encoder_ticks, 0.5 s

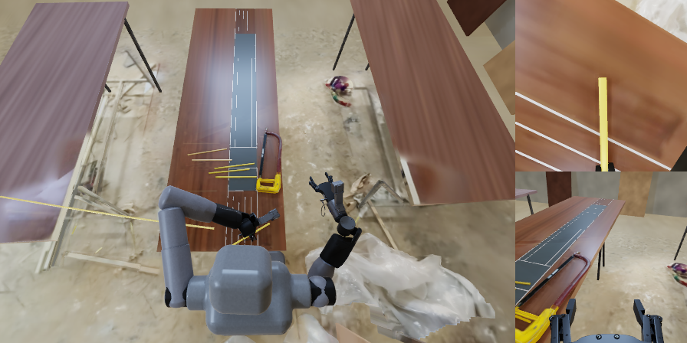R joints -3 9 35 -125 -1 45 51, 470 -321 218, 94 27 -23, 27 -96 -1, 70. L joints -101 11 122 -116 -146 39 46, 241 5 11, 0 0 -100, -86 -50 0, 7. Camera 44 -15 1226, 41 -1 -91, -1 -100 1
2012,2153,2443,628,2035,2563,2623,70,894,2176,3440,727,384,2489,2575,7

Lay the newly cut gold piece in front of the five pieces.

2012,2153,2443,628,2035,2563,2623,70,865,2188,3424,726,362,2514,2569,0
